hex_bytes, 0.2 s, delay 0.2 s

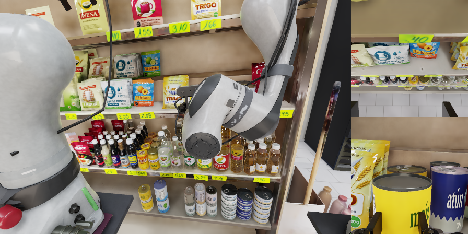R 68 201 614, 10 6 99, 100 -2 -10, 43. L -272 -146 579, 9 89 45, 98 -1 -19, 88. Camera 242, -4 38 92, 100 10 0

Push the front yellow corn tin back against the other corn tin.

7FE8017FA80080080080D800800800800800800000
